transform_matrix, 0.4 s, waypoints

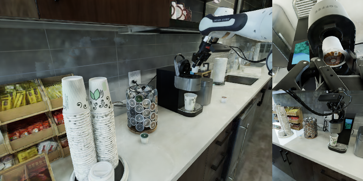R 716 -328 370, 42 -4 -91, 13 99 2, 44. Camera 160 516 524, 80 -51 -32, -55 -84 -4
matrix: -0.900 0.135 0.416 0.716 0.129 0.991 -0.042 -0.328 -0.417 0.015 -0.909 0.370; gripper: 0.044

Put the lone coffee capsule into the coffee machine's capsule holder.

matrix: -0.897 0.132 0.422 0.730 0.127 0.991 -0.041 -0.326 -0.424 0.017 -0.906 0.346; gripper: 0.004
